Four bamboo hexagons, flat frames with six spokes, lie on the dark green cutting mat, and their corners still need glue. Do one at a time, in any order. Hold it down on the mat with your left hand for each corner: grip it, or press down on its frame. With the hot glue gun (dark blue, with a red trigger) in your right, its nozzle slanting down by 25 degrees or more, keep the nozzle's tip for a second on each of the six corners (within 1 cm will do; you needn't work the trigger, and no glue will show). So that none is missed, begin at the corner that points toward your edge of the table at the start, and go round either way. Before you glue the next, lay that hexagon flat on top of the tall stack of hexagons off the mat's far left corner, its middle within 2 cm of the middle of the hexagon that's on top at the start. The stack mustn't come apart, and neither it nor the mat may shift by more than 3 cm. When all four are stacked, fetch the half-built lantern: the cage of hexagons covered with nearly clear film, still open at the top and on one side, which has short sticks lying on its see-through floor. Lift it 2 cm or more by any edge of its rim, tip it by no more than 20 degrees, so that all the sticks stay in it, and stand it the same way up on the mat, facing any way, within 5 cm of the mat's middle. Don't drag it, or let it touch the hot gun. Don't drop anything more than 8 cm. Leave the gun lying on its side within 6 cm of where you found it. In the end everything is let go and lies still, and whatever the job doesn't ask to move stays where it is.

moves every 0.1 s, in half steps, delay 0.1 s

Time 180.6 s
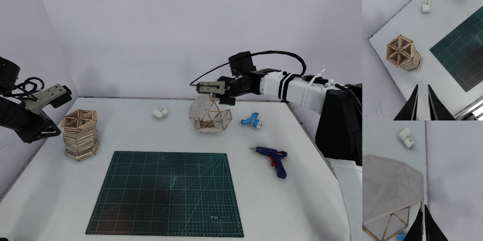C541 R530606419461565565503431572003 L410593349521585548577516439019

R501500493
R501500493
R502500494
R502492494
R502484494
R501466496
R500448497
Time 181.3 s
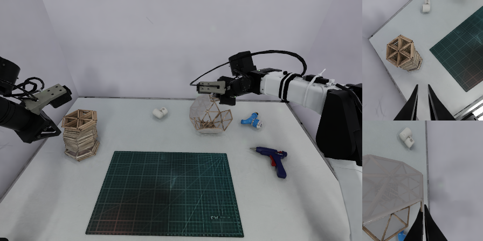C541 R531606418461567564503432573003 L410593349521585548577516439019

R502428491
R505410488
R504424493507498504499
R501432498509498505499
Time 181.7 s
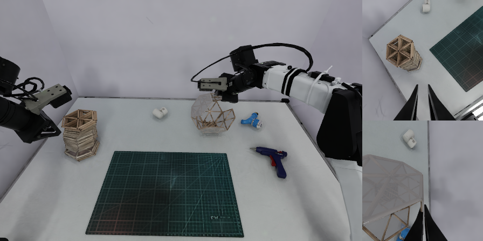C541 R532602414463571560502436577003 L410593349521585548577516439019

R496438507512498505499
R492448512512498505499
R491450513513498506499
R491452513513498506499
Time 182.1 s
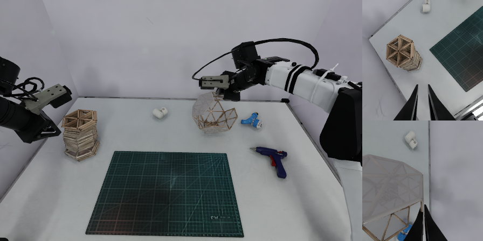C541 R532599414463571560502436577003 L410593349521585548577516439019

R491458513513498506499
R492468512510498504499
R493474508507498504499
R495482506507498504499
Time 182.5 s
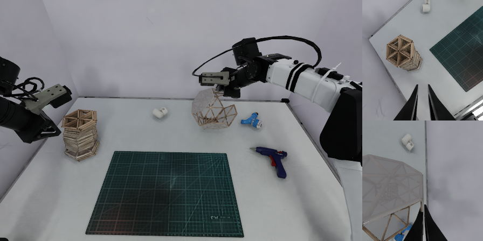C541 R532595415462568562503433574003 L410593349521585548577516439019

R497494503
hold
R500510497
R500516494
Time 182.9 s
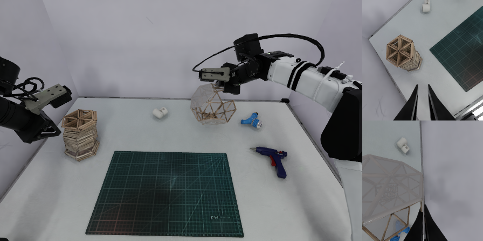C541 R531591416460565565504431572003 L410593349521585548577516439019

R501518496
R501514496
R501508498
R501506498
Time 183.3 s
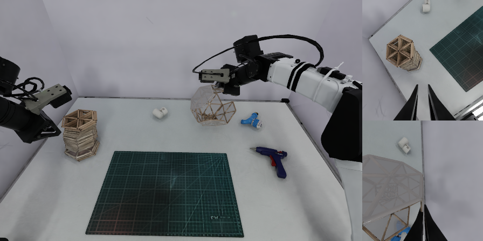C541 R531594415460566564503432573003 L410593349521585548577516439019

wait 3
R491500486498498499499
R483498474498496499499
R470498452498492499499
R457492436500488500499
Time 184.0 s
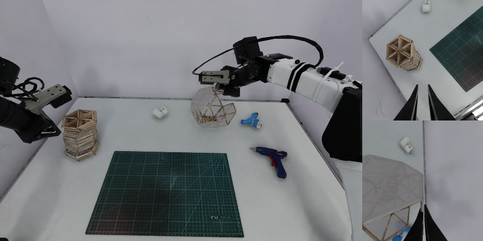C541 R530595413460568562502433574003 L410593349521585548577516439019

R448486428503486500499
R445482429506486502499
R449484434506488502499
R452488437504488501499
